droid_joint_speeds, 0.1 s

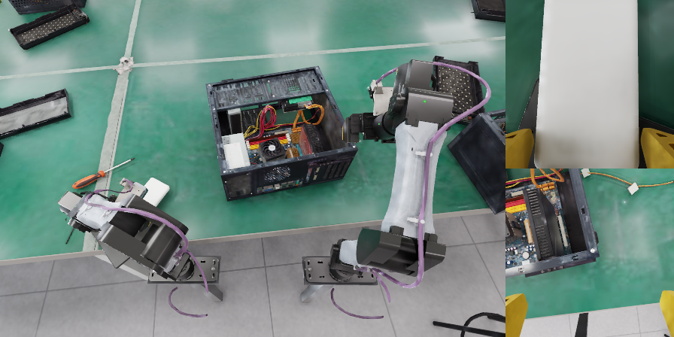R joints -13 77 98 -84 -7 -12, 273 -275 302, 46 1 -89, 1 -100 -1, 93. L joints 64 74 40 -47 29 89, 164 390 60, 49 -10 -87, -42 -90 -14, 73. Camera -164 1 876, 50 3 -86, 1 -100 -3

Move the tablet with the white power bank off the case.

[0.00, 0.00, 0.00, 0.00, 0.00, 0.00, 0.00, 0.36, -0.30, -0.17, 0.03, -0.03, -0.38, 0.65]
